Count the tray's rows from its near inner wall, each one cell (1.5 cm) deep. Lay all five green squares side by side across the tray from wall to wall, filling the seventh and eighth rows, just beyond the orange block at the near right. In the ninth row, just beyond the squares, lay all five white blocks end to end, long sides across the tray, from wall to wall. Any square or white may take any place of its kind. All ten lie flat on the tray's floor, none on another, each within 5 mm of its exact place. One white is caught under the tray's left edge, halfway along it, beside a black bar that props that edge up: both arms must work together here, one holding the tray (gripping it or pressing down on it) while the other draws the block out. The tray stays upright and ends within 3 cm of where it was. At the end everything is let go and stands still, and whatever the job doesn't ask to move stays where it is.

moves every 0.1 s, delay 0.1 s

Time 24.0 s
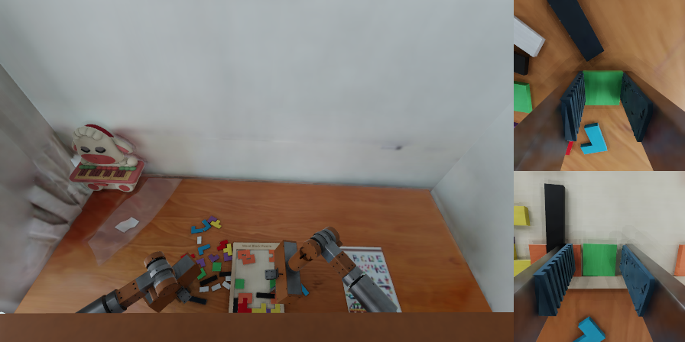C549 R513717314473596501500499600038e590651258 L438719307500600501431500428028e385650251 E500548

R526486503500500496500 L531483504500489500490
R545490505500500492462 L552490508500482500490
R559493506500500489462 L564497510500476500490
R558494507501500490472 L571498509500475500490
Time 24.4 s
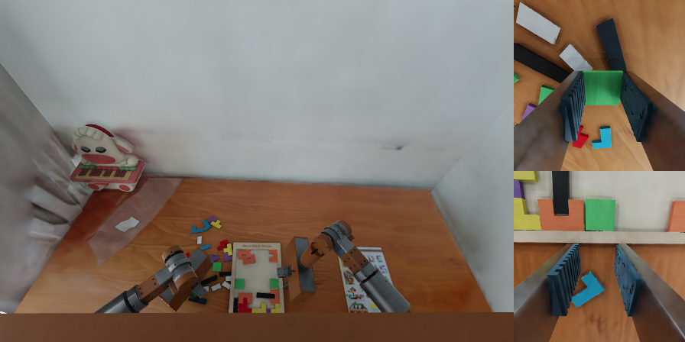C549 R527712314481598500499500600022e596651259 L453715308498600500448499414028e400651253 E500548

R552495506501500491485 L571498509500476500490
R542497504500500493500 L568498509501477500490
R533497504500500494500 L564498508501478500490
R522498503500500496500 L551499506500482500490
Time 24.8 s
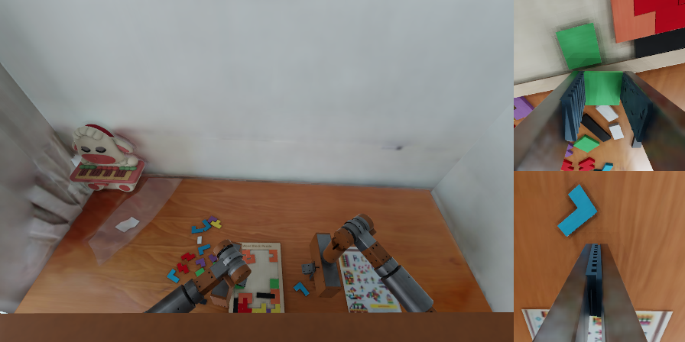C549 R547710316493600500500500600000e606649261 L481715312496600500482499402028e429650255 E500548

R513498502 L540500505500485500490
R506499501 L522504503500492500490
R502500500 L509507501
L502504501
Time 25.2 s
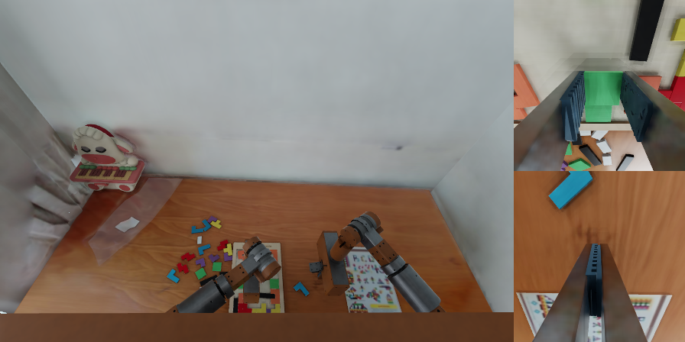C549 R553710317496600501500499600000e609649261 L495716314497600500500500400028e443646257 E500548

Le497500505
Le497500505
hold
hold
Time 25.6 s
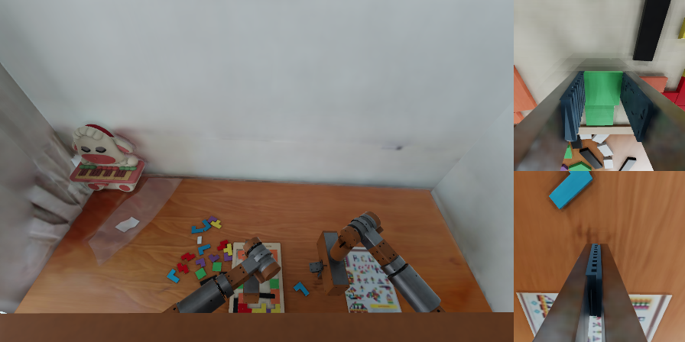C549 R553710317496600501500499600000e609649261 L494717314496600500499500400028e442646258 E500548

hold
L500503500
L498506501
L497504501
L496503501
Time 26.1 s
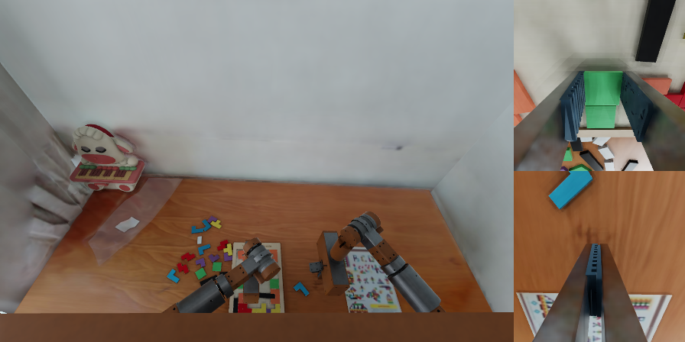C549 R553710317496600501500499600000e609649261 L494718314497600500499500400028e442646258 E500548

L496502500
L496500500
L498500500e495501504
Le496500504
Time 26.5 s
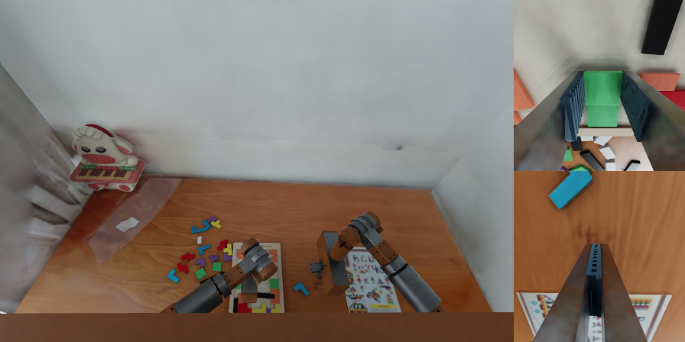C549 R553710317496600501500499600000e609649261 L493719314497600500500500400028e441646258 E500548

hold
hold
hold
L500500500500500500514
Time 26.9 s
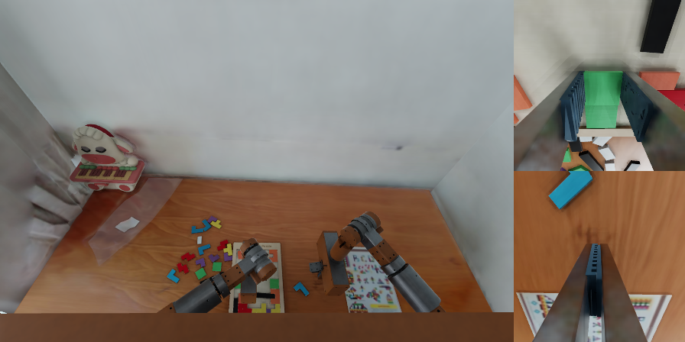C549 R553710317496600501500499600000e609649261 L493719314497600500499500400028e440646259 E500548

L500500500500500500510
hold
hold
hold
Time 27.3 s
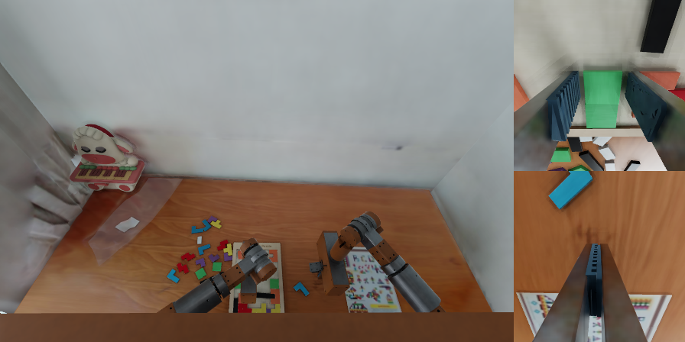C549 R553710317496600501500499600000e609649261 L493719314497600500499500400038e440646259 E500548

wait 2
L500493500
L499486500
L483488504500511500500
L468492507499522499500
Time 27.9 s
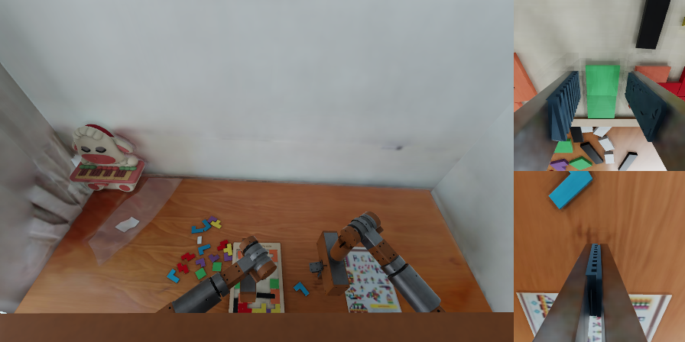C549 R553710317496600501500499600000e609649261 L492716314497600500496500400038e437647260 E500548

L447498511499533499504
L434503515500542499500
L432505516501541500500
L439504514501537500500
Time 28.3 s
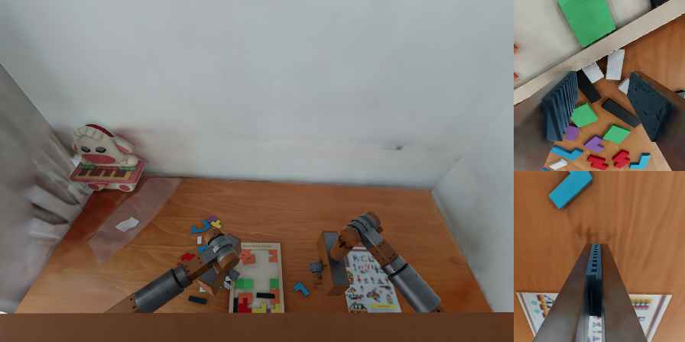C549 R553710317496600501500499600000e609649261 L470715319499600499447499415042e415649265 E500548

L452505511500529500500e454495508
L463506509500522500500e468495503
L481508503500511500500
L491509501
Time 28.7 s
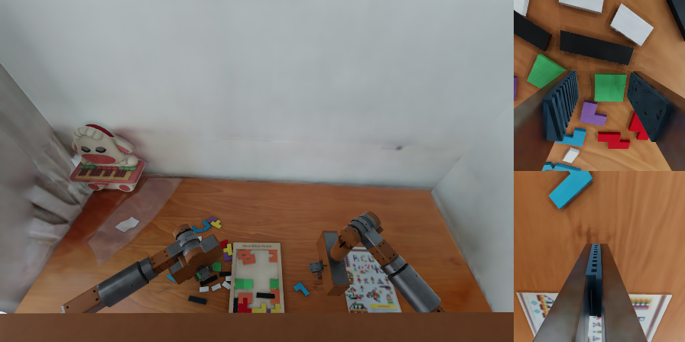C549 R553710317496600501500499600000e609649261 L452718323500600500418499443042e396647269 E500548

L499505500
hold
hold
hold
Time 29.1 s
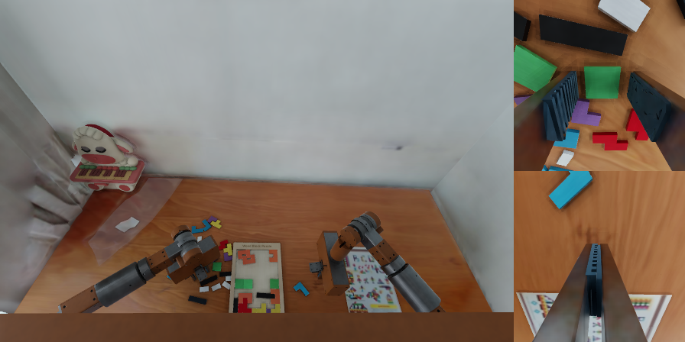C549 R553710317496600501500499600000e609649261 L451719323499600500417499444042e395647269 E500548

L501502499
L502504499
L501505499
L500505499
L500503500e506503495
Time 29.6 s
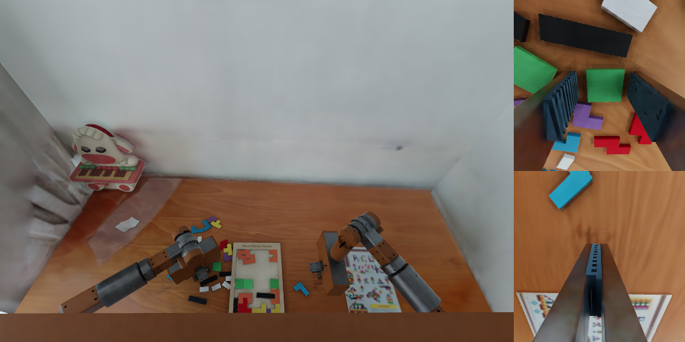C549 R553710317496600501500499600000e609649261 L451720323499600500417499444042e395647269 E500548

Le505502495
hold
hold
hold
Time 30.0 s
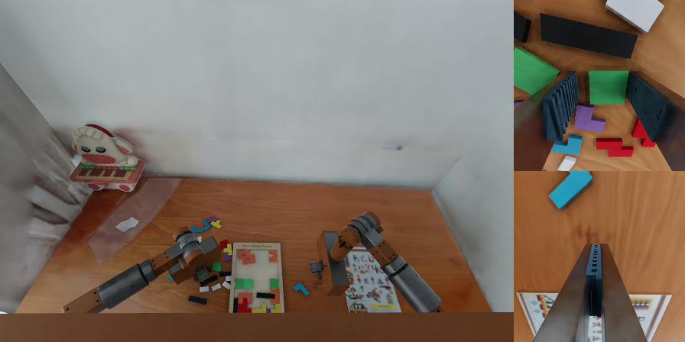C549 R553710317496600501500499600000e609649261 L452721323499600500417500444042e397648268 E500548

L500501499
L500502500
L500501500500500500479
L500500500500500500479
L500500500500500500487
L500500500500500500492
